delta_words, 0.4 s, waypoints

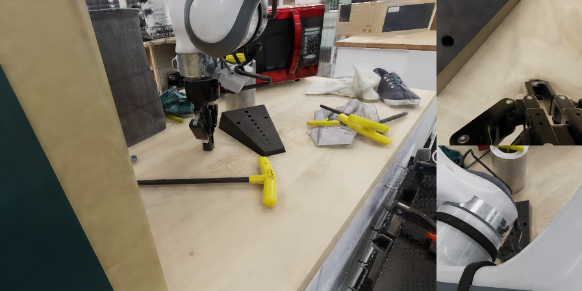R -46 279 499, 0 100 -1, -29 -1 -96, 15. Camera 293, -4 50 87, 100 8 0

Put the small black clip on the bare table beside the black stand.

R left 1 up 2 away 2 tipaway 0 open 24
